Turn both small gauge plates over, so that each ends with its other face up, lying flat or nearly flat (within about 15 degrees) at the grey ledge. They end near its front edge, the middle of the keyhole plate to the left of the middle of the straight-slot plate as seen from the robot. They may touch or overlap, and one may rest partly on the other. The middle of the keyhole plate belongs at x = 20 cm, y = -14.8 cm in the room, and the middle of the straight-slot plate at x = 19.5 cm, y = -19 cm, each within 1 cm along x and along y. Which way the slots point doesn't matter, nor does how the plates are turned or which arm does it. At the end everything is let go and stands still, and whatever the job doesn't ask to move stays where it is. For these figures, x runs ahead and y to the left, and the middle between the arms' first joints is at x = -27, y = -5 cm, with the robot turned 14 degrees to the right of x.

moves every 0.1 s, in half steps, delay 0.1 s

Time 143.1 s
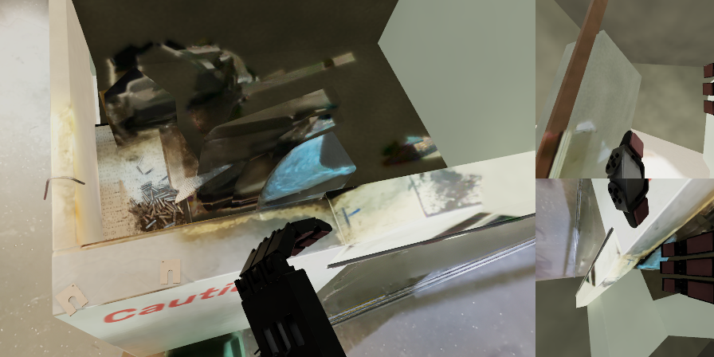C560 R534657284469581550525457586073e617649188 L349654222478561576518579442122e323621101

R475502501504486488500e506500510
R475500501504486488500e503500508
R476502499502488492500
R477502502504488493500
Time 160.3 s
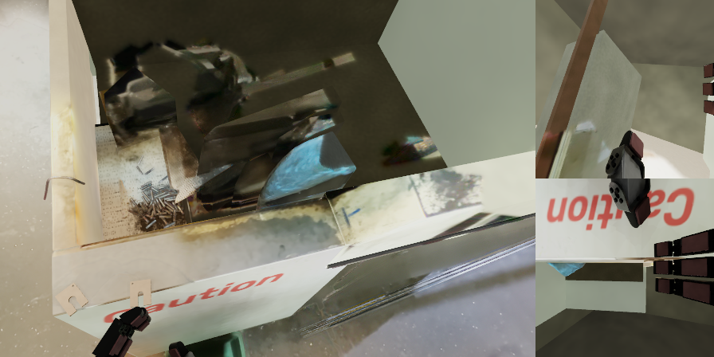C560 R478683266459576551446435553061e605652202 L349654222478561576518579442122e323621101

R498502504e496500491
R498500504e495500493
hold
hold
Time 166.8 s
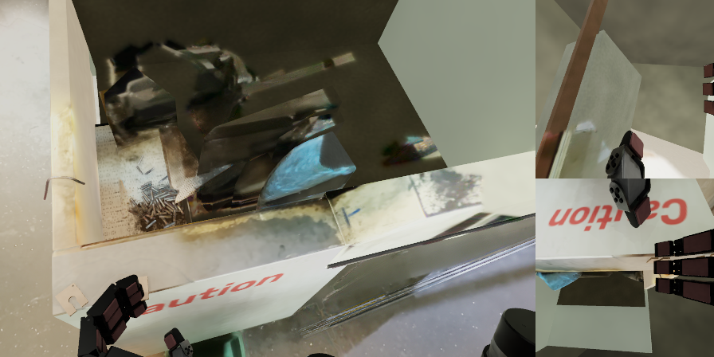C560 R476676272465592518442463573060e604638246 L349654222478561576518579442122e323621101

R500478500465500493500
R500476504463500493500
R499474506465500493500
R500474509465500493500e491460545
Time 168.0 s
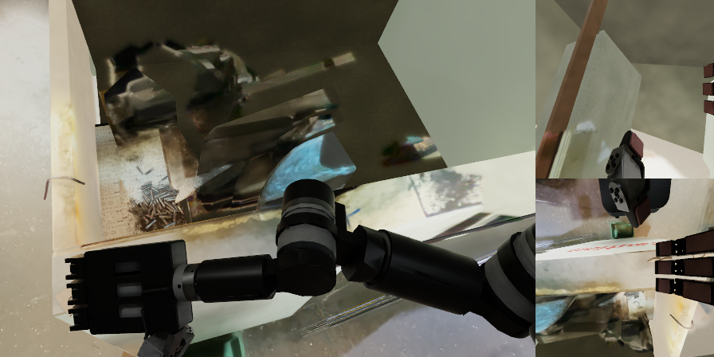C560 R475661278479579442442538572060e595613273 L349654222478561576518579442122e323621101

R495492506465500493500e460514486
R496492503465500493500e454526476
R494490499462502494500
R493490505462500494500
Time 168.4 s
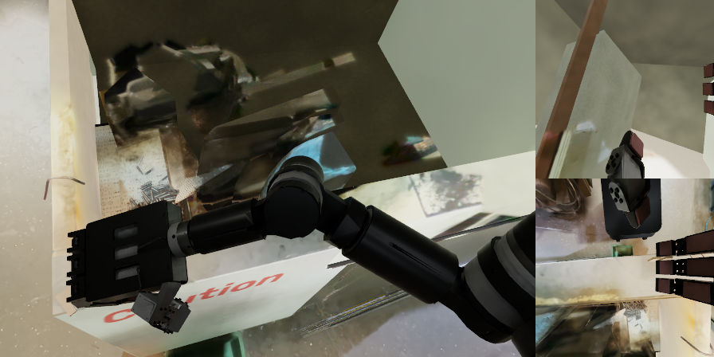C560 R474659279483561422445559559061e586614272 L349654222478561576518579442122e323621101

R492490512465500493500e434500484
R492490512481502497500e451506482
R493490505
R497486514
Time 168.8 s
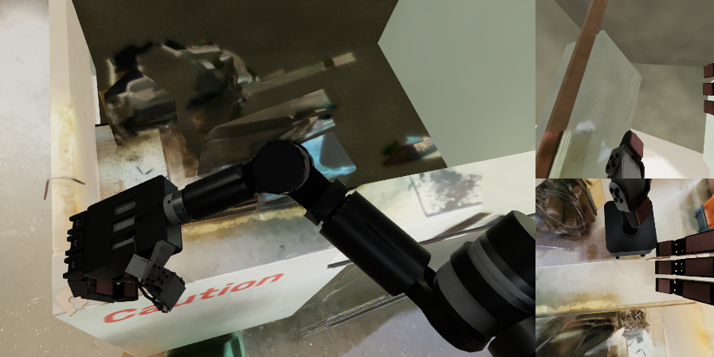C560 R473657281484548414447569549061e577614270 L349654222478561576518579442122e323621101

R496482521
R489456512500500500513e468490497
R484430505500500500513e463482497
R486456502
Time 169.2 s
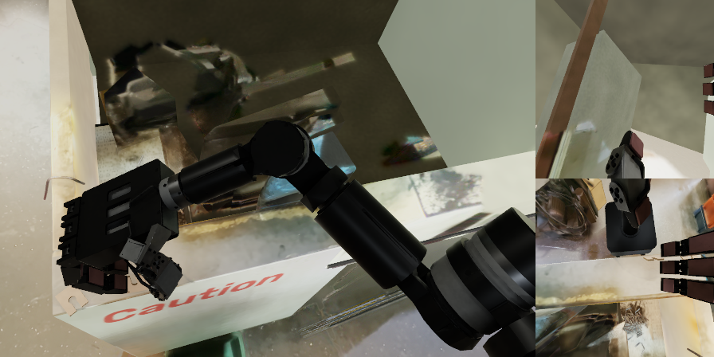C560 R471648283484548414447569548074e573611270 L349654222478561576518579442122e323621101

R496490503
R500500500
hold
hold
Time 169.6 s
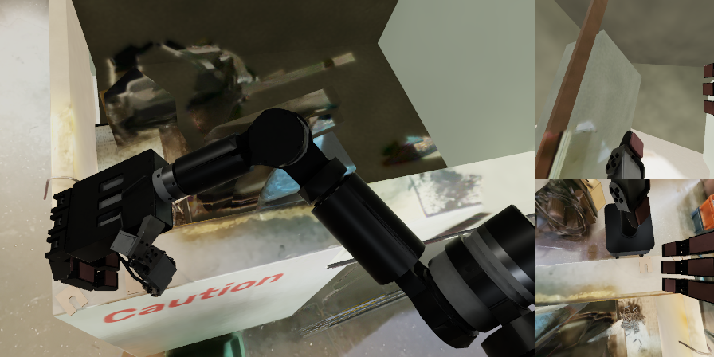C560 R471647284484548414447569549073e572610271 L349654222478561576518579442122e323621101

R496506495513504491500
R490510493525508481500
R490510493530506481500
R490510493532506485500e479510485
R488510492533504488500e475516478
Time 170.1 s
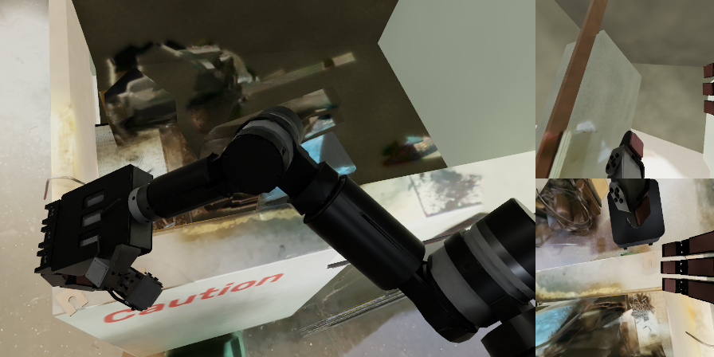C560 R469649282487568428460563567073e570609271 L349654222478561576518579442122e323621101

R488508489532504490500
R488510487531502491500
R489510490533500492500e474522471
R489510490535500493500e472534459
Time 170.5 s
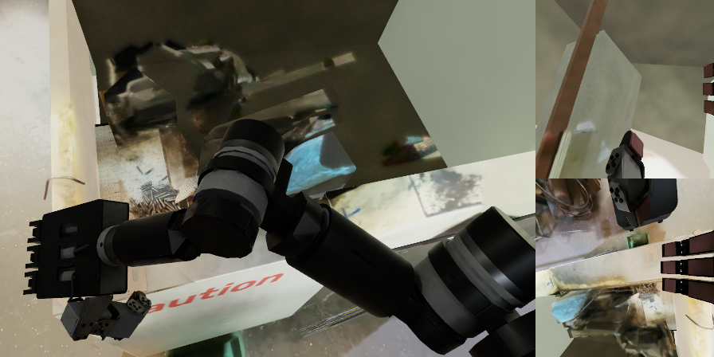C560 R467652281491585448466546582073e566611267 L349654222478561576518579442122e323621101

R487510486533500497500
R488512487535498498500
R488512489535496498500e486542452
R489510490533494501500e490554441
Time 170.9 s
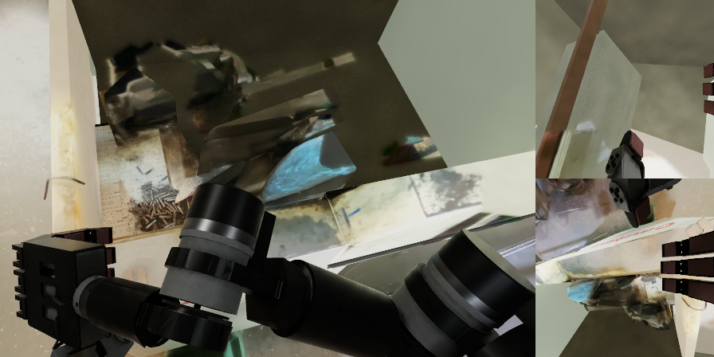C560 R464654279494596474466523591073e562618260 L349654222478561576518579442122e323621101

R489512483531494505500
R489514486532494503500
R490514488532494503500e509546448
R492512489533492506500e516554438
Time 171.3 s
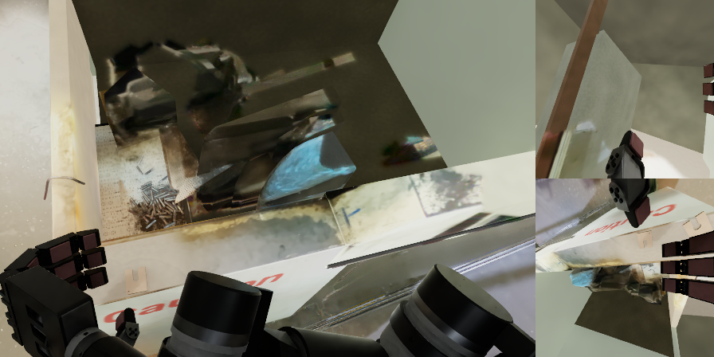C560 R462656277492600499461497592073e562627250 L349654222478561576518579442122e323621101

R492514485529492506500
R496510491517496502500
R496508494516494504500
R494508495521492506500e525536455
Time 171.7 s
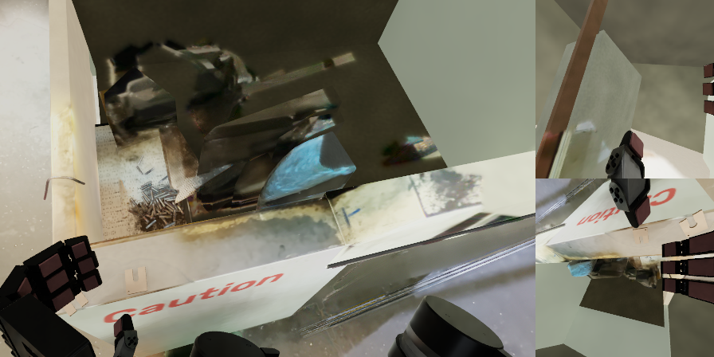C560 R460658275487598517457479588073e566634241 L349654222478561576518579442122e323621101

R496510494518494505500e521538446
R498512490515496506500
R496510494518494505500
R496510494516494504500
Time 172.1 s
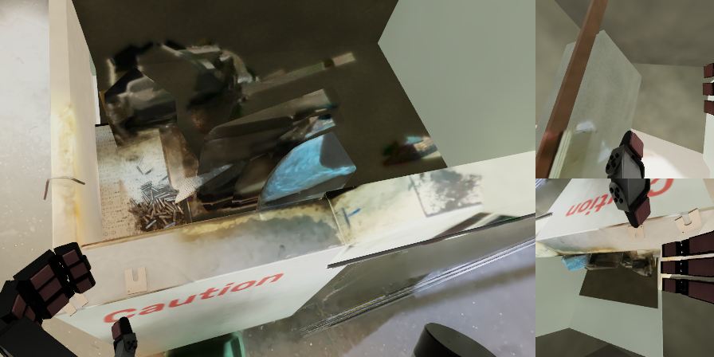C560 R459659274482594530454465581073e571640233 L349654222478561576518579442122e323621101

R498506495513496505500e517524453
R497506496512496504500e516526447
R498512495510496503500
R497508496510496503500
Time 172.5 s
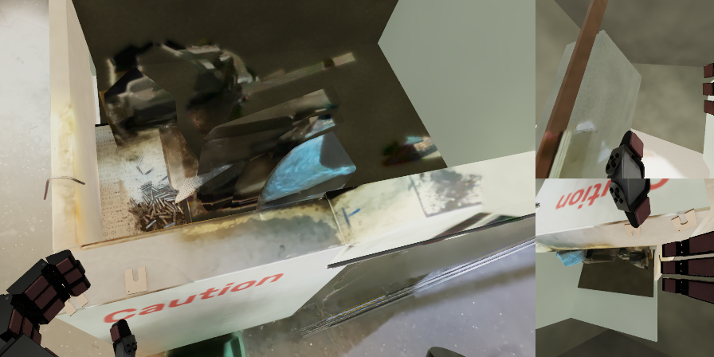C560 R458660273478589539452455575073e575644226 L349654222478561576518579442122e323621101

R499506497508496502500
R499504497508496502500e511514461
R499504497510498503500e510516454
R502508496
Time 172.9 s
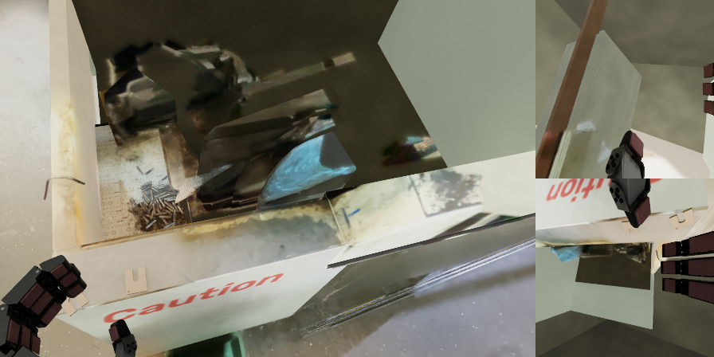C560 R457661273475586545451449571073e577646222 L349654222478561576518579442122e323621101

R499504497505498503500
R496504498507496504500
R499506497508496502500
R499504497510496503500e509510464
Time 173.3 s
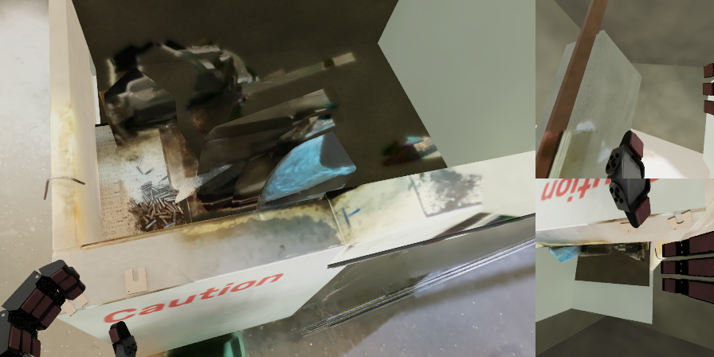C560 R457661272472583548451444567073e579648218 L349654222478561576518579442122e323621101

R499504497508496502500e507510461
R499508497505498503500
R497506496507498504500
R499504497
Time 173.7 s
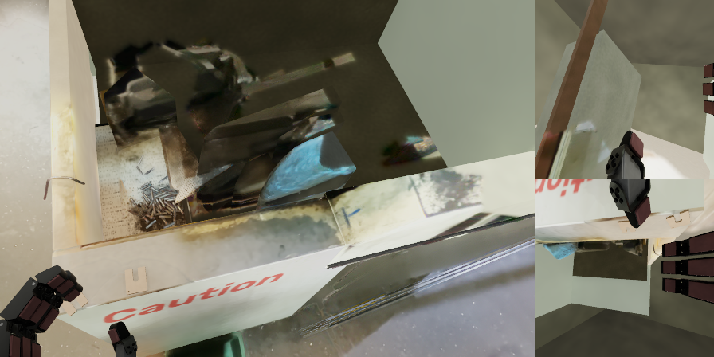C560 R456662272469579553451439562073e580649212 L349654222478561576518579442122e323621101

hold
hold
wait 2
R499508506
R498514513
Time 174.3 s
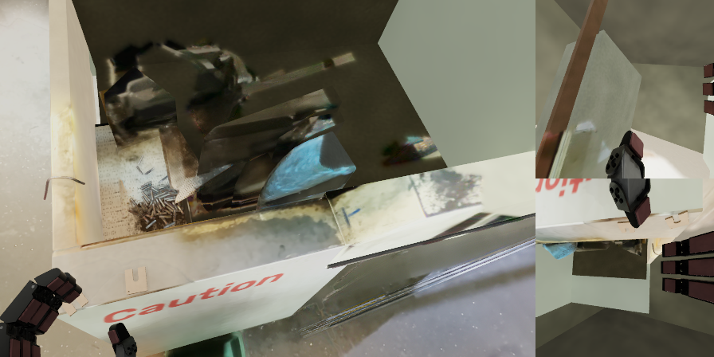C560 R456663272468579553451439562073e580649211 L349654222478561576518579442122e323621101

R500514513
R500512513
R499512511
R499510511
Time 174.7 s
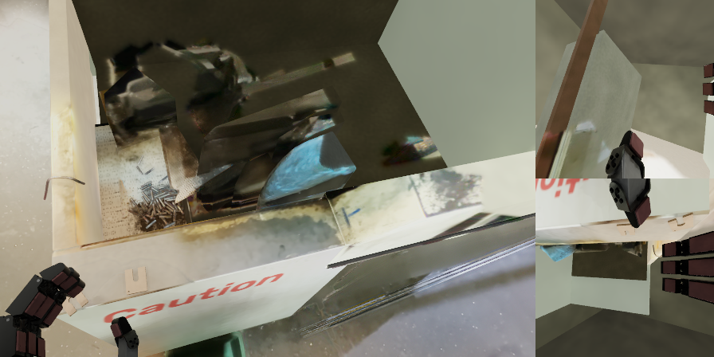C560 R456666275468579553451439561073e580649212 L349654222478561576518579442122e323621101

R500508509
R498508508
R499508506
R499506506
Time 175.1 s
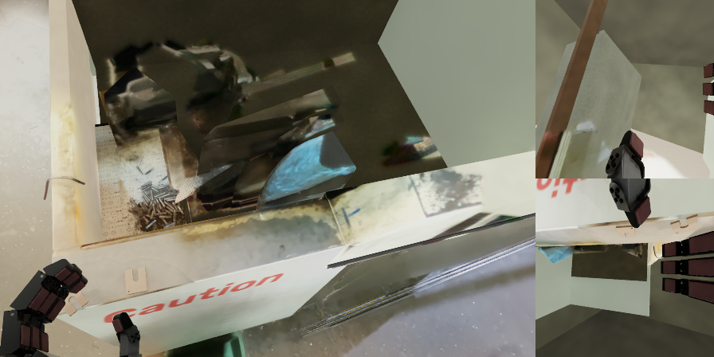C560 R456668277468579553451439561073e579649212 L349654222478561576518579442122e323621101

R499504506
R499504502
R500506500
R500508500
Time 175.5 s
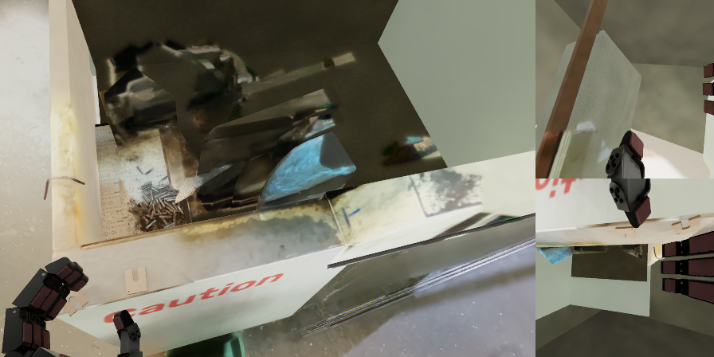C560 R456669278468579553451439561073e579649212 L349654222478561576518579442122e323621101

R499506502
R500504500
R500504500
R500506500
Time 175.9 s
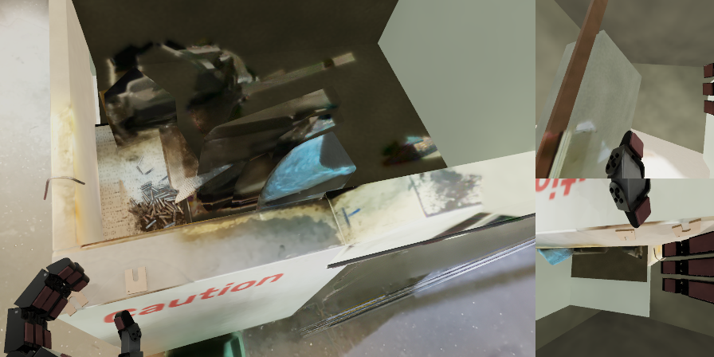C560 R456670278468579553451439561073e579649211 L349654222478561576518579442122e323621101

R500506500
R500504500
R499504502
R497504501
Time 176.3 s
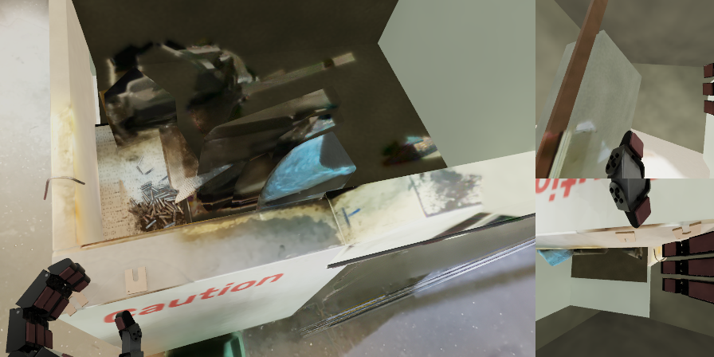C560 R456671278468579553451439561073e578649210 L349654222478561576518579442122e323621101

R498504499
R500504500
R500504500
R500504500
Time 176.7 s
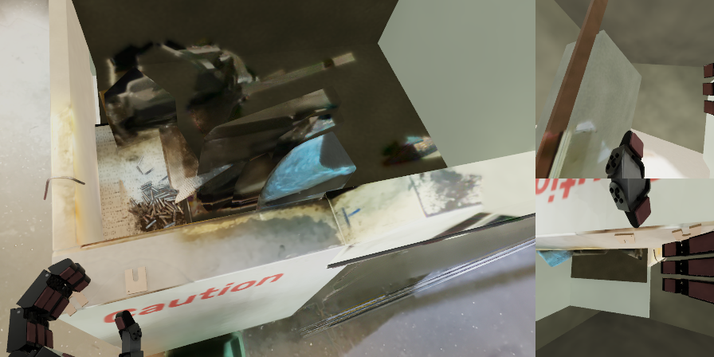C560 R456672278469579553451439561073e578649210 L349654222478561576518579442122e323621101

hold
hold
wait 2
R500502500
hold
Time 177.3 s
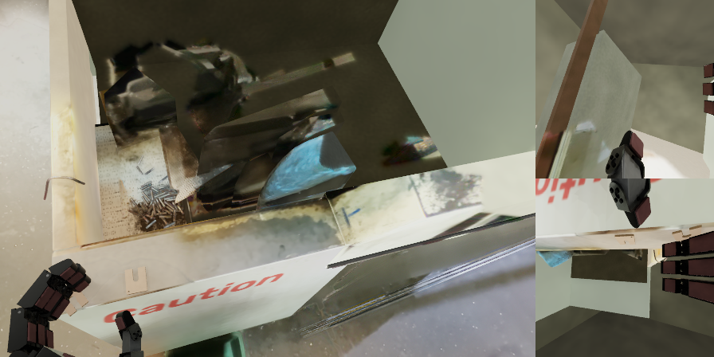C560 R456673278468579553451439561073e578649209 L349654222478561576518579442122e323621101

R500504500
R500504500
R500504500
R500504500
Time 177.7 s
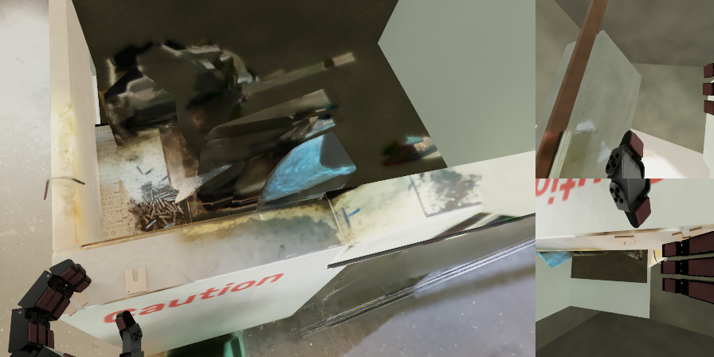C560 R456673278468578553451438561073e578649209 L349654222478561576518579442122e323621101

R500500500
hold
hold
hold
